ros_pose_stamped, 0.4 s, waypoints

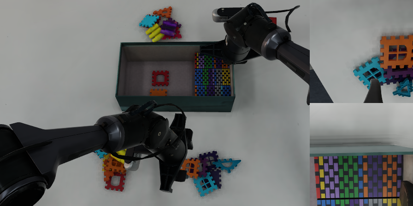R 448 -91 77, 24 0 -97, -1 -100 0, 2. L 182 30 82, -4 -29 -95, 98 -17 1, 61. Camera -12 24 856, 40 9 -91, 3 -100 -8
right_pose: {position: {x: 0.4480, y: -0.0906, z: 0.0771}, orientation: {x: 0.993, y: -0.006, z: 0.118, w: 0.002}}
right_gripper: {position: 0.0025}
left_pose: {position: {x: 0.1821, y: 0.0296, z: 0.0824}, orientation: {x: 0.758, y: 0.635, z: -0.112, w: 0.100}}
left_gripper: {position: 0.0609}

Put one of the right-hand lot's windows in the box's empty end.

right_pose: {position: {x: 0.4480, y: -0.0906, z: 0.0772}, orientation: {x: 0.993, y: -0.006, z: 0.118, w: 0.002}}
right_gripper: {position: 0.0000}
left_pose: {position: {x: 0.1822, y: 0.0152, z: 0.0180}, orientation: {x: 0.755, y: 0.638, z: -0.117, w: 0.099}}
left_gripper: {position: 0.0620}
